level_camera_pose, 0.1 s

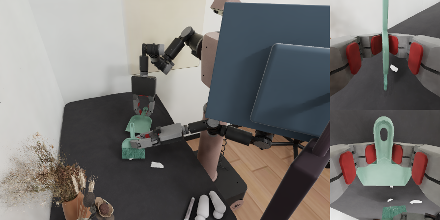R -135 727 994, -4 98 -17, 97 0 -26, 23. L -168 680 702, -96 26 -7, 3 38 93, 11. Camera 784, 0 56 83, 100 0 0
R466682499496598483597500474023 L458670426404526493503538593011

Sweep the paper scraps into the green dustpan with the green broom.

R467687497497599486597500475023 L460672421404526491501537593010
